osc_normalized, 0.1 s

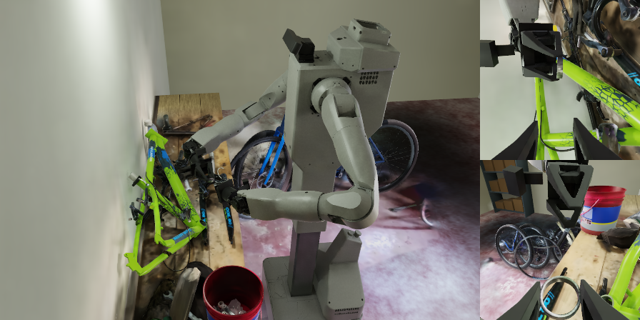R 496 90 222, -39 91 -13, 92 39 -3, 34. L 469 196 250, 41 -86 -30, -18 25 -95, 30. Camera 534 1576 1332, -9 -82 -56, -99 11 0

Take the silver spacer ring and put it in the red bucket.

[-0.004, 0.000, 0.004, 0.000, 0.000, 0.000, 0.50, -0.002, -0.022, -0.001, 0.011, -0.012, -0.005, 0.29]
